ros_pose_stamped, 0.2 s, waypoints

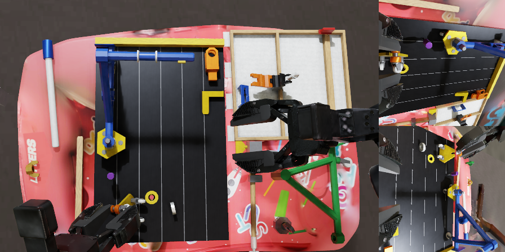R 378 -136 131, -3 76 -65, 100 4 0, 51. L 254 76 96, 48 -42 -77, -4 -89 46, 35. Camera 301 7 858, 14 -8 -99, -1 -100 8
right_pose: {position: {x: 0.3779, y: -0.1362, z: 0.1305}, orientation: {x: -0.630, y: -0.655, z: -0.290, w: 0.300}}
right_gripper: {position: 0.0505}
left_pose: {position: {x: 0.2544, y: 0.0759, z: 0.0957}, orientation: {x: 0.939, y: 0.042, z: 0.247, w: 0.236}}
left_gripper: {position: 0.0353}

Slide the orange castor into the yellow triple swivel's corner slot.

right_pose: {position: {x: 0.3779, y: -0.1363, z: 0.1305}, orientation: {x: -0.628, y: -0.657, z: -0.290, w: 0.300}}
right_gripper: {position: 0.0499}
left_pose: {position: {x: 0.2500, y: 0.0741, z: 0.0895}, orientation: {x: 0.939, y: 0.034, z: 0.244, w: 0.238}}
left_gripper: {position: 0.0207}
